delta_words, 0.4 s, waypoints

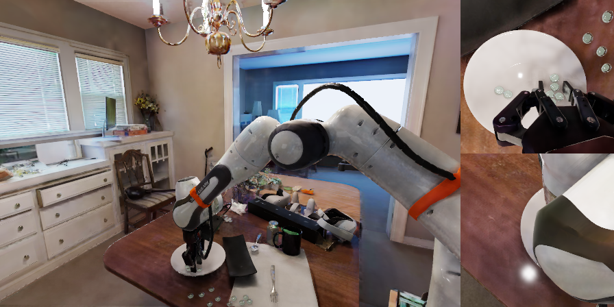R -129 591 749, 8 100 -2, -31 0 -95, 42. Camera 621, 0 20 98, 100 0 0

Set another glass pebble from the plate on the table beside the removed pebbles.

R down 4 near 2 tipaway 0 close 42
